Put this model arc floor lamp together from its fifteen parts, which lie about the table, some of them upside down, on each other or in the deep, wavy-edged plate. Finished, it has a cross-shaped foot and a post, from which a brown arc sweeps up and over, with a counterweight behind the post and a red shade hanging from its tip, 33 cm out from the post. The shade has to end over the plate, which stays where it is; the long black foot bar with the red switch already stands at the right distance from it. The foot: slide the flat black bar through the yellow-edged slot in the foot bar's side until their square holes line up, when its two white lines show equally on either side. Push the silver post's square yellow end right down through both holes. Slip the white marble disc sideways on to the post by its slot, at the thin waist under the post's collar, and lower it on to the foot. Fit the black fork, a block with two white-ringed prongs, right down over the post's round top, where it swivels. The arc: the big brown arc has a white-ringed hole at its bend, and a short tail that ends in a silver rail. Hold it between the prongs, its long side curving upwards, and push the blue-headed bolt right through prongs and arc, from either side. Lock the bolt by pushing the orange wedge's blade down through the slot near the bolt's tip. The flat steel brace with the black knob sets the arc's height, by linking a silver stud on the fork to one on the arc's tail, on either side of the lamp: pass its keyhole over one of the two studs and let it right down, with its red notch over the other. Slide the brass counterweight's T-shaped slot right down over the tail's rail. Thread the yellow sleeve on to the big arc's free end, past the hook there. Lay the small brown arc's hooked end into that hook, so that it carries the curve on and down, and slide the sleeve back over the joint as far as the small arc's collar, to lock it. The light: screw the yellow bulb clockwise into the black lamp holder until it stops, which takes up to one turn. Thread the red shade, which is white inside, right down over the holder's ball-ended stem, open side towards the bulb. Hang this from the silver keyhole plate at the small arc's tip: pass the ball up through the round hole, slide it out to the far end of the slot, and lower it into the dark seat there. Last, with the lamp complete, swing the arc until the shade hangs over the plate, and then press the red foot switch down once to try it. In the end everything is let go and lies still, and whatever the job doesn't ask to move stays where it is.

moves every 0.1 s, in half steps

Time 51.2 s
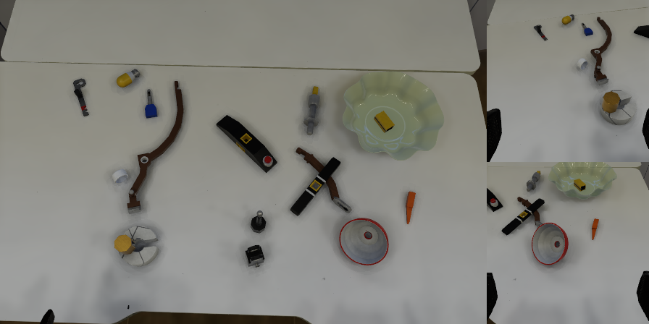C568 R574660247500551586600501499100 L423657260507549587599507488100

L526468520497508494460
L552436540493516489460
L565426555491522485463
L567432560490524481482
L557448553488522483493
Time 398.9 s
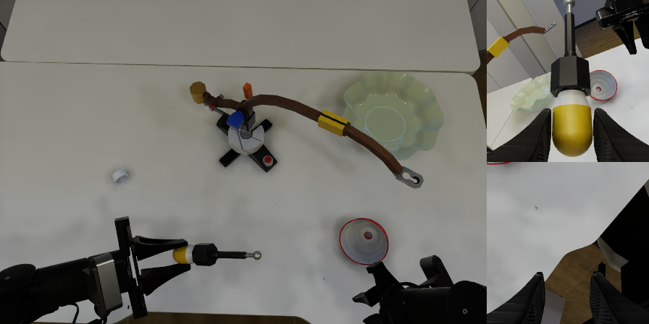C568 R555686261467594506544521413030 L484657279595514526517547413028

R550522544503462470500
R549520554506460471500
R549520560506460471500
R546516566506462475500
R542512567506466477500
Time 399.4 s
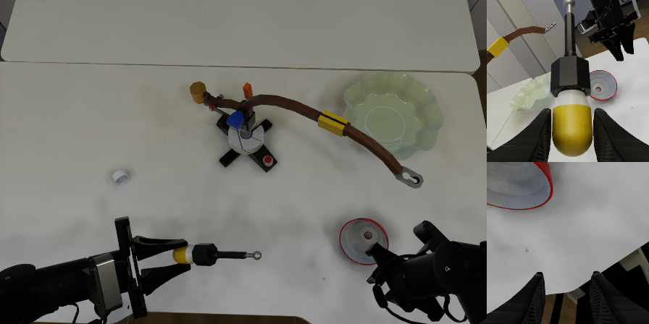C568 R563691270483598500567512427030 L484657279595514526517547413028

R535508559506470481500
R528506550505476486500
R524506542505480490500
R519504536503486492500
R515504533503488494500
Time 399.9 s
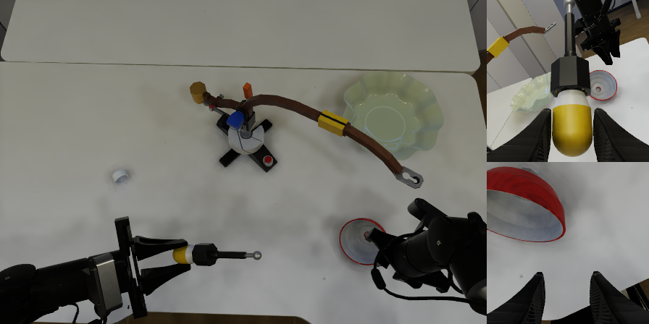C568 R569693279492600499580506440030 L484657279595514526517547413028

R513502529503490494500
R512502527503492494500
R512500525503492494500
R512500525503492494500
R510500523504492496500
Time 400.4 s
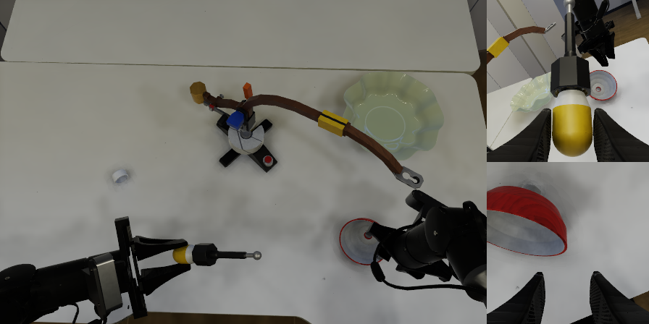C568 R571694282495600499583504445030 L484657279595514526517547413028

R508500517504496498500
R505498514
R505498512
R505498512
R505498512
R505498510
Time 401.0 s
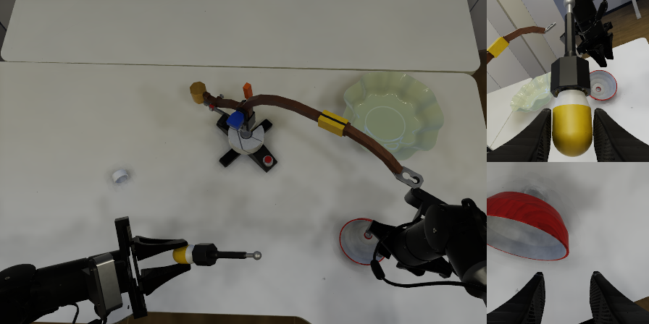C568 R571694283495600500584504446030 L484657279595514526517547413028

R505498508
R503498506
hold
hold
hold
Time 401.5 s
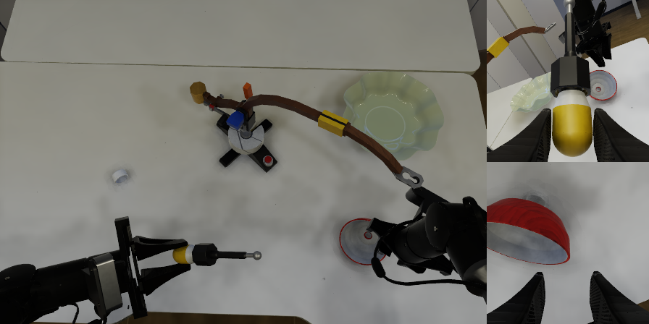C568 R571694284496600501584504446030 L484657279595514526517547413028

hold
R498520500
R498538500
R498538498
R495536494
R495532494
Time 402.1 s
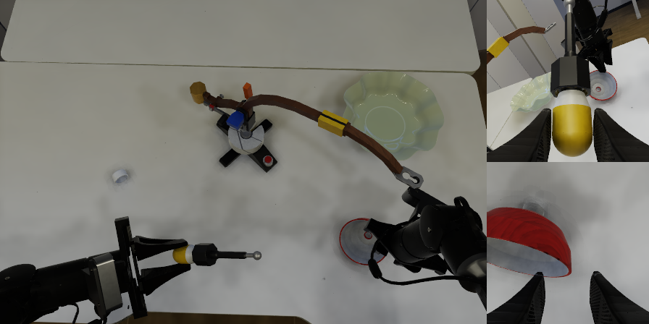C568 R572699285496600502584504446030 L484657279595514526517547413028

R495532494
R495528492
R493524493
R493522493
R493522491
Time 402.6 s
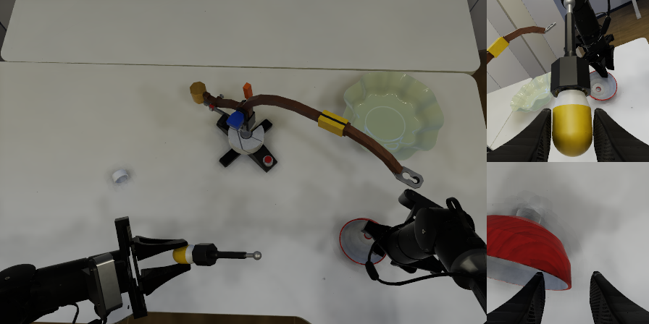C568 R572704286496600502584504445030 L484657279595514526517547413028

R493524491
R493520491
R495514490
R495508490
R493506491
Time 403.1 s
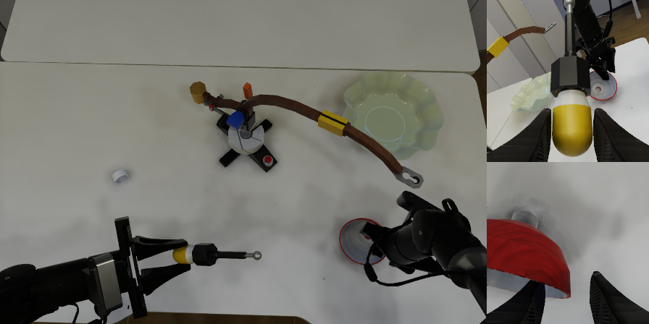C568 R572706285497600502584504445030 L484657279595514526517547413028

R493504491
R493504491
R495504492
R495502494
R498502496
hold
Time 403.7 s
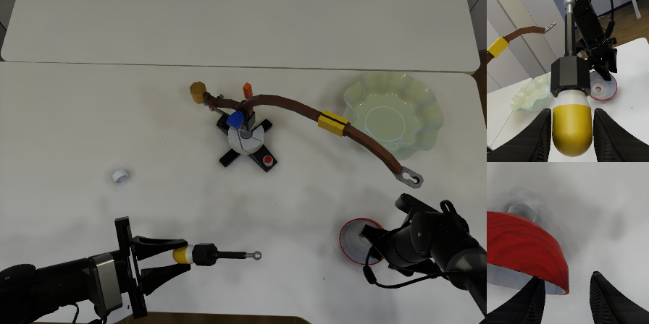C568 R571707284496600501584504446030 L484657279595514526517547413028

hold
hold
hold
R500500502500498500470
R500500500500498500470
R500500500500500500484
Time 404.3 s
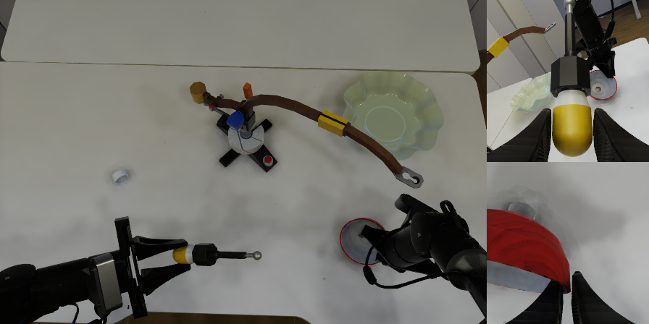C568 R571707284496600501584504446004 L484657279595514526517547413028

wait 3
R500488500
R500478500
R500458500
R500436504
R502446504
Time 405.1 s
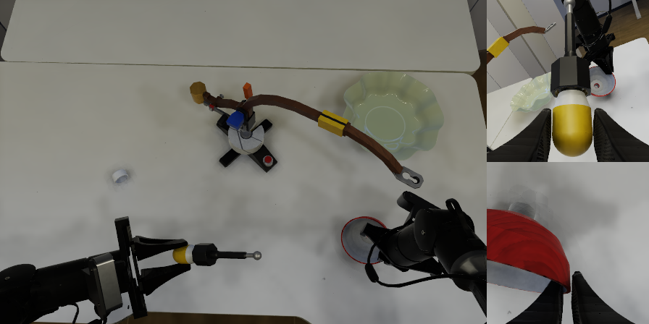C568 R571703284496600500584504447004 L484657279595514526517547413028

R502466504
R500482502
R500486504
R501486506
R503486506
